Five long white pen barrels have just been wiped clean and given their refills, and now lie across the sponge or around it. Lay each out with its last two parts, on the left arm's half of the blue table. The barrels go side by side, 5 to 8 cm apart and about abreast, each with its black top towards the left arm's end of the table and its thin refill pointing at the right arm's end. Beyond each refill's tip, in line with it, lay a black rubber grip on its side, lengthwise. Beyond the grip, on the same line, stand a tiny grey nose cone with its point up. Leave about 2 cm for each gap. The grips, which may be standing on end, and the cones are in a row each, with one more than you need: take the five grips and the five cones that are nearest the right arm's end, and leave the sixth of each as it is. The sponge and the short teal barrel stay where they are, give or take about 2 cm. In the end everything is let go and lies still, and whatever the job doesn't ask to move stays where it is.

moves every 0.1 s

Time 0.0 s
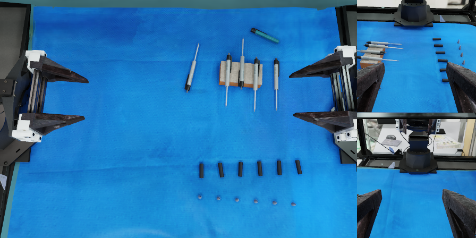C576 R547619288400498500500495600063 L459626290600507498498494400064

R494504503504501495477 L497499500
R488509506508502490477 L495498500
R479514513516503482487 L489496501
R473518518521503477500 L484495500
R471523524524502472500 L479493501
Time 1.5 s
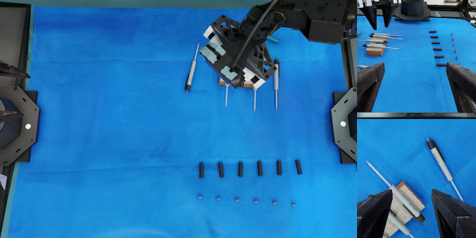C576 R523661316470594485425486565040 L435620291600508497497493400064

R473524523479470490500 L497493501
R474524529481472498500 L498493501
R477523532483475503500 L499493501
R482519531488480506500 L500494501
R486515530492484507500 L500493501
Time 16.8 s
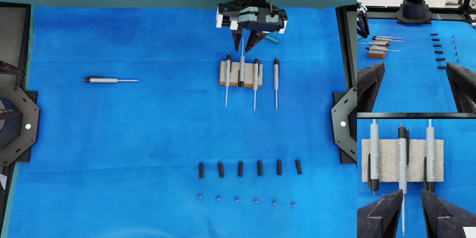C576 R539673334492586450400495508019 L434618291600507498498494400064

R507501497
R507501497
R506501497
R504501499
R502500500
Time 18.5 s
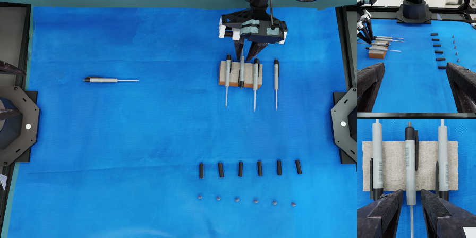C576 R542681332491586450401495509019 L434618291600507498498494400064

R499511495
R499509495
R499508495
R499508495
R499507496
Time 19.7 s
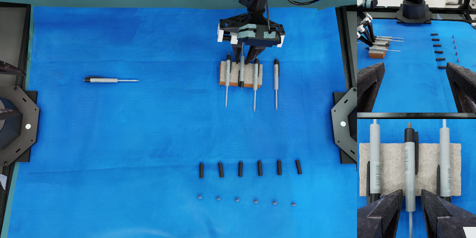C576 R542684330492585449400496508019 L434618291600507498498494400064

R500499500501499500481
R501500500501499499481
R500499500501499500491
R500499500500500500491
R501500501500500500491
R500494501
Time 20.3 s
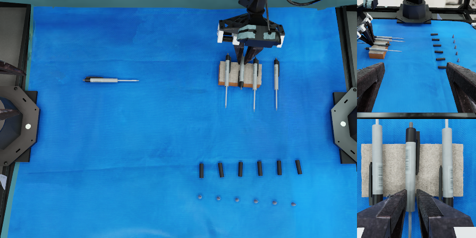C576 R542684330493586449400497507009 L434618291600507498498494400064

R501488501
R500482502
R498477503
R498479503
R498484503
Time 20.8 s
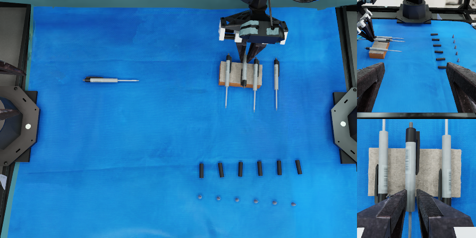C576 R542679329495585447400498506009 L434618291600507498498494400064

R497489503
R497491503
R497492503
R498492504
R498492503
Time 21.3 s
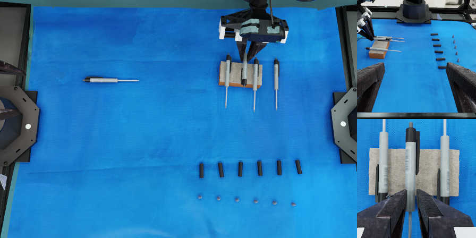C576 R542678330494585448400497506009 L434618291600507498498494400064

R498494503
R498497502
R499499501
R500499501
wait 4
R494498498500504500491
R488495496500507500491
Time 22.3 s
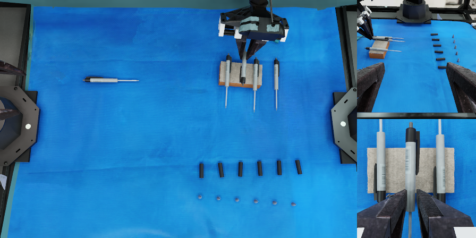C576 R541676330492586449401497510009 L434618291600507498498494400064

R470493492500514501491
R455493485500519501491
R443496480500524501491
R438500477499526501491
R436505477499528502491
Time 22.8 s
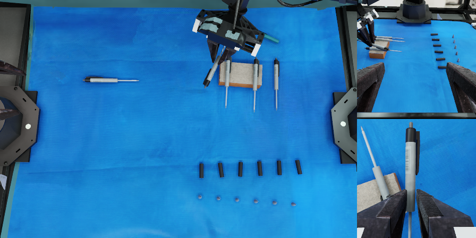C576 R521673325475586456411497545009 L434618291600507498498494400064

R436507478499528501491
R436508478499528501491
R436508478499528501491
R436509479500528502491
R436510479500527502491
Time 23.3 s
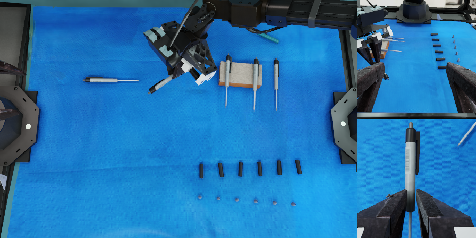C576 R494675317457586471441498581009 L434618291600507498498494400064

R436511480500527502491
R437512478501527501491
R437513479501527501491
R438516479502526501491
R444517481502522502491
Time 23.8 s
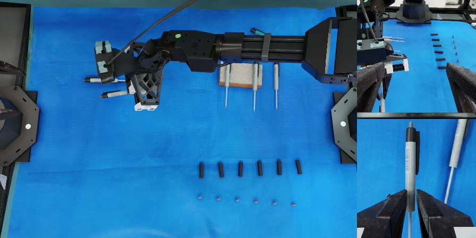C576 R468680310450586492483500599009 L434618291600507498498494400064

R450518483502518502491
R464518489502512502491
R477518493502507502491
R487515497502503502491
R492511499
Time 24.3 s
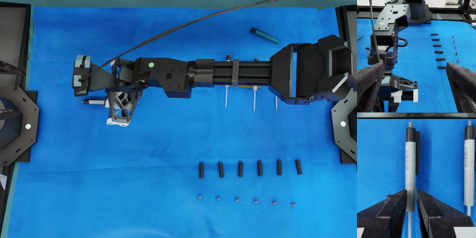C576 R457688307450586501500498600009 L434618291600507498498494400064

R495507498
R495501497
R496500497
R497500497
R496501497501499501529
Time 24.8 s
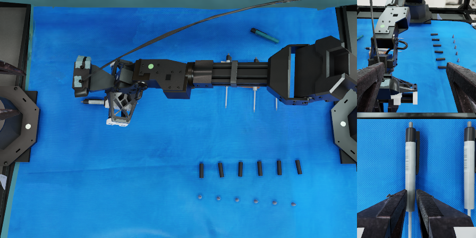C576 R457689307449586502500498600012 L434618291600507498498494400064

R497500495501499501529
R498499497500499501522
R499500498500500501505
hold
hold
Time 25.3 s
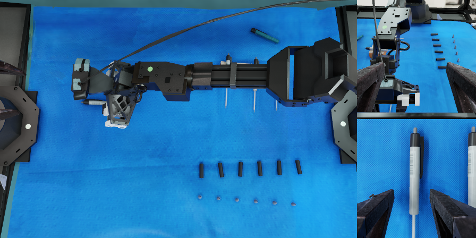C576 R456689306448585502499497600037 L434618291600507498498494400064

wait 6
R500498500
R499497500
R499497500
R500497501
hold
hold
R500498501
R499498501
R500498500
hold
hold
hold
R499497500
hold
R499497501
hold
hold
R500488500
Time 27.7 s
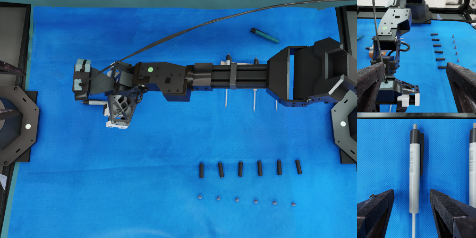C576 R456690306448586502500497600037 L434618291600507498498494400064

R499477501
R512470502500506500500
R525469504500512501500
R545475505500518500491
R558485504500522500491
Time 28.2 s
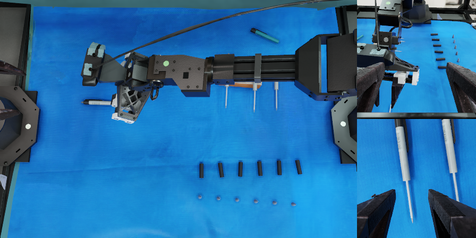C576 R467678308449585511519499598031 L434618291600507498498494400064

R566494504501525499494
R567498505501525499500
R569502505501524498500
R569504507501524497500
R569506507502525497500
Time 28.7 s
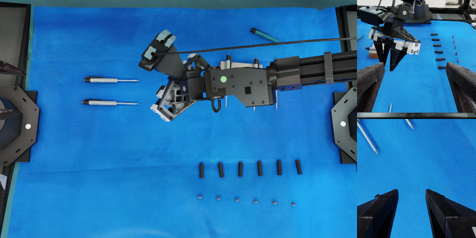C576 R496673310457585530559501581028 L434618291600507498498494400064

R570508508502525497500
R570510507502525496500
R571512508501525495500
R571512509501526495500
R572513509501526495500
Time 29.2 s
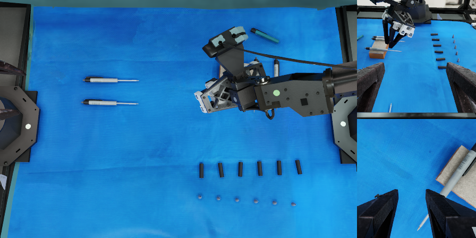C576 R526672312474586544588502548028 L434618291600507498498494400064

R572515509501526495500
R572516510501526494500
R570517509501525494500
R568518509501524493500
R559519507501520493500
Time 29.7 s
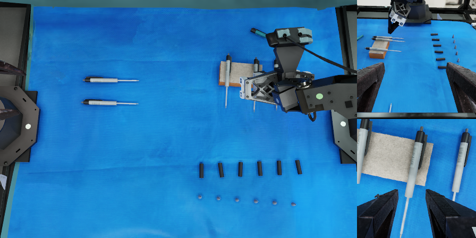C576 R554674315493586550600503509028 L434618291600507498498494400064

R552520506501517493500
R538520506501512493500
R528520505501508493500
R518517504501504493500
R513514504501502493500
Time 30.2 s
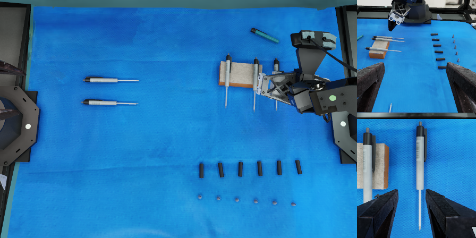C576 R564678315500586550600503495028 L434618291600507498498494400064

R510512504501501494500
R510512504501501493500
R510511504501501493500
R509511503501500494500
R507509503501500495500
